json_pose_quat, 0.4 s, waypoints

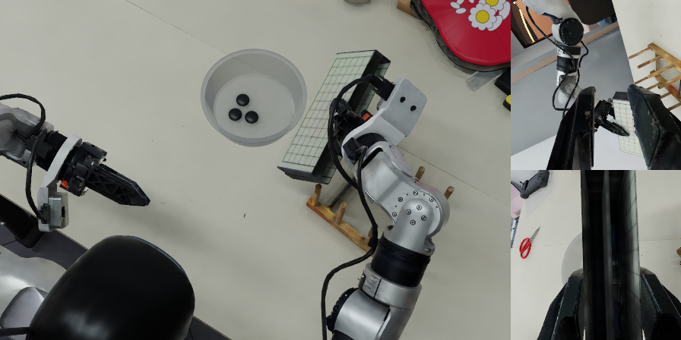R 432 -16 200, 60 57 -56, 18 -78 -60, 31. L 176 137 220, 10 -96 -26, 35 28 -89, 25. Camera -19 -158 1076, 33 21 -92, 53 -85 0
{"right": {"position": [0.432, -0.016, 0.200], "rotation": [0.331, -0.883, 0.024, -0.333], "gripper": 0.031}, "left": {"position": [0.176, 0.137, 0.220], "rotation": [0.147, 0.111, 0.786, -0.589], "gripper": 0.025}}

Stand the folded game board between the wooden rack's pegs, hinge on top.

{"right": {"position": [0.442, -0.051, 0.215], "rotation": [0.183, -0.930, 0.055, -0.315], "gripper": 0.000}, "left": {"position": [0.176, 0.136, 0.221], "rotation": [0.151, 0.114, 0.788, -0.585], "gripper": 0.023}}
